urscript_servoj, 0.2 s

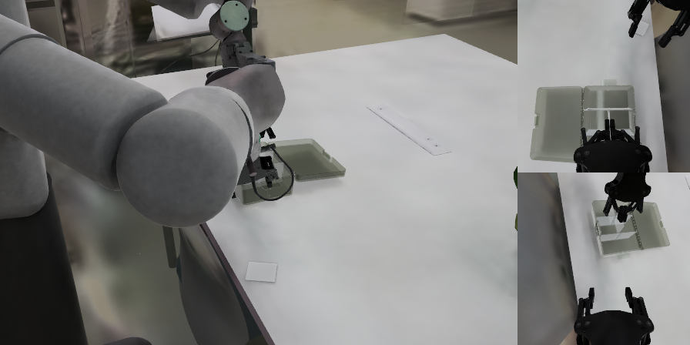R joints 73 54 -97 -115 47 38 14, 385 -75 106, 28 49 -82, 96 -20 21, 57. L joints -84 40 105 -80 -45 23 -49, 462 89 83, 1 -49 -87, -100 -2 -1, 1. Camera 82 -830 613, 34 79 -51, 92 -39 0
servoj([1.2802, 0.9385, -1.6980, -2.0048, 0.8181, 0.6598, 0.2474]) # right
rq_move(46) # right
servoj([-1.4712, 0.6974, 1.8392, -1.3957, -0.7805, 0.4074, -0.8563]) # left
rq_move(251) # left

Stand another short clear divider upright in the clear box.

rq_move(43) # right
servoj([-1.4427, 0.6844, 1.8456, -1.3739, -0.7760, 0.3867, -0.8406]) # left
rq_move(255) # left
